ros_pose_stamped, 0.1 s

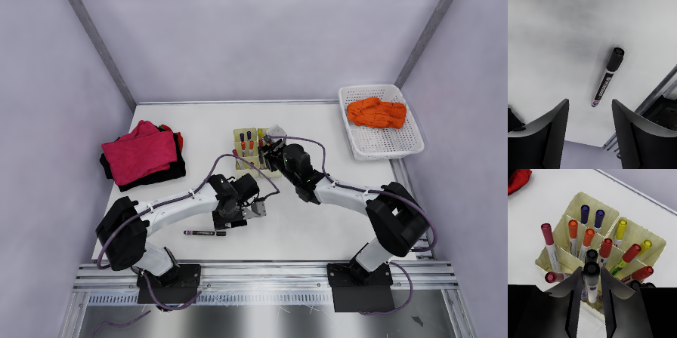R 373 -12 181, 81 53 -25, 57 -81 12, 18. L 164 142 95, 13 3 -99, -98 -18 -13, 46. Camera -160 16 970, 51 1 -86, 0 -100 -2
right_pose: {position: {x: 0.3732, y: -0.0122, z: 0.1814}, orientation: {x: -0.741, y: -0.273, z: -0.598, w: 0.139}}
right_gripper: {position: 0.0179}
left_pose: {position: {x: 0.1636, y: 0.1424, z: 0.0947}, orientation: {x: -0.766, y: 0.639, z: -0.042, w: 0.051}}
left_gripper: {position: 0.0462}

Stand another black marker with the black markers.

right_pose: {position: {x: 0.3701, y: -0.0124, z: 0.1714}, orientation: {x: -0.735, y: -0.271, z: -0.606, w: 0.140}}
right_gripper: {position: 0.0148}
left_pose: {position: {x: 0.1406, y: 0.1401, z: 0.0514}, orientation: {x: -0.689, y: 0.719, z: 0.066, w: 0.068}}
left_gripper: {position: 0.0463}
